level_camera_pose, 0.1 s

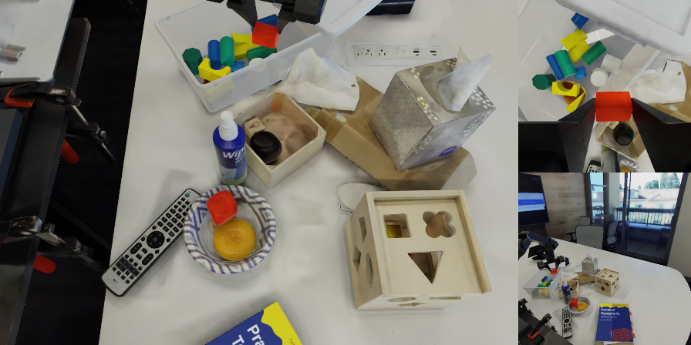R 15 442 507, 7 99 15, 95 -2 -33, 37. Camera 614, 0 89 46, 100 0 0
R504610377507599515595498467037

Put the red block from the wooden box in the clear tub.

R500619391511597523591499458032
